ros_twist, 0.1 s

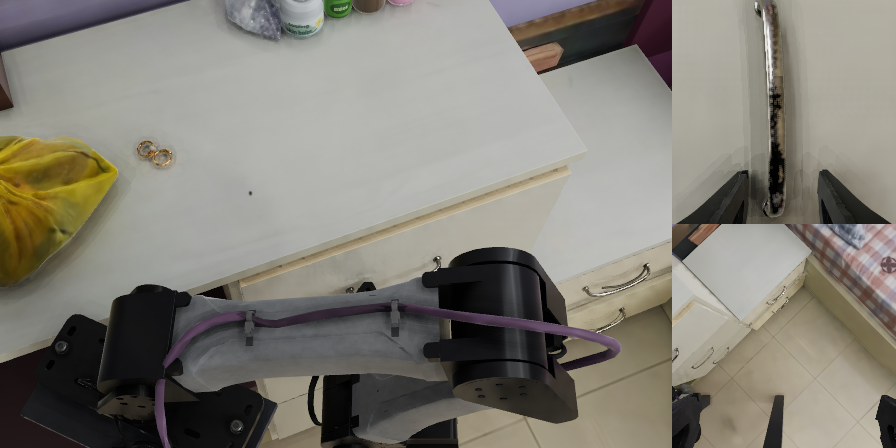R 283 -274 315, 48 0 -88, -1 -100 -1, 90. L 223 103 -136, 91 31 -28, -23 -18 -96, 36. Camera -116 5 716, 44 18 -88, 40 -92 1

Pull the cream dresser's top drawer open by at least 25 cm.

right_twist: {linear: {x: 0.000, y: 0.000, z: 0.000}, angular: {x: 0.00, y: 0.00, z: 0.00}}
right_gripper: {position: 0.090}
left_twist: {linear: {x: 0.007, y: -0.003, z: -0.001}, angular: {x: 0.00, y: 0.00, z: 0.00}}
left_gripper: {position: 0.029}
